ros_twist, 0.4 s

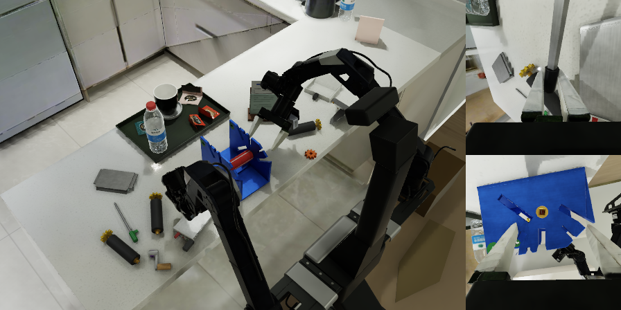R 405 -83 109, -7 74 -67, -99 5 16, 98. L 433 244 63, 60 -19 -78, -80 -11 -59, 19. Camera -235 649 1148, 48 -45 -75, -69 -73 0

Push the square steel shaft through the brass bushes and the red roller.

right_twist: {linear: {x: 0.000, y: 0.000, z: 0.000}, angular: {x: 0.00, y: 0.00, z: 0.00}}
right_gripper: {position: 0.099}
left_twist: {linear: {x: -0.001, y: 0.001, z: 0.021}, angular: {x: 0.23, y: 0.02, z: 0.03}}
left_gripper: {position: 0.003}
